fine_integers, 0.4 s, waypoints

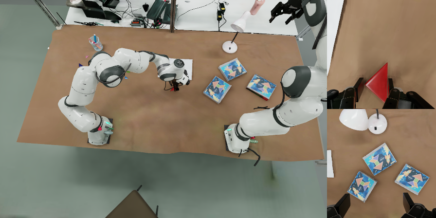R 547 -582 518, 0 5 -100, -3 -100 -5, 87. L 360 -41 13, 0 0 -100, -96 -28 0, 46. Camera -209 18 1172, 31 2 -95, 6 -100 0
54673,-58216,51751,-30944,408,-58,8743,36019,-4129,1339,-25100,18859,80,4583

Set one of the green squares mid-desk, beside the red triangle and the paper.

54673,-58216,51752,-30944,408,-58,8745,36075,-4203,1945,-25085,18816,49,5063
